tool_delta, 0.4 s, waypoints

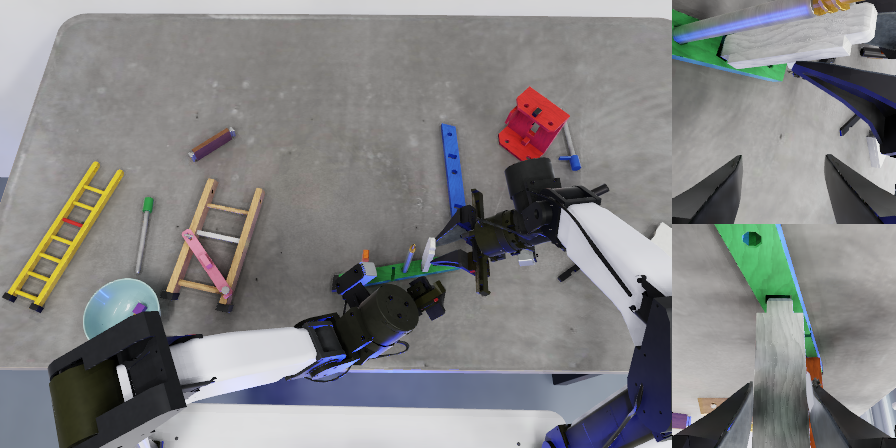R 160 759 294, -68 73 2, -8 -4 -100, 27. L 142 755 218, 66 58 48, 57 -80 18, 41. Camera 839, 0 91 41, 100 0 0

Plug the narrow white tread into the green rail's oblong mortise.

R501500498501497505473 L502502501499501499501
